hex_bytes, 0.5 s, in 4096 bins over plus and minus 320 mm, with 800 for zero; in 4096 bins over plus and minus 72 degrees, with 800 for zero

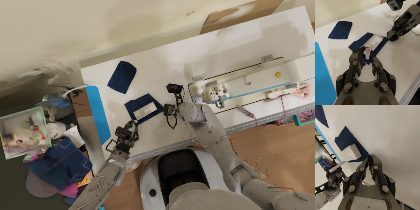R 31 1122 52, -53 84 10, 84 54 -2, 0. L -108 1070 -16, 35 36 87, 93 -2 -36, 11. Camera 1132, 0 100 7, 100 0 0

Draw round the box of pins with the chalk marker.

8037F67FA8088057FBFFF7FF7DD814800800800FFF
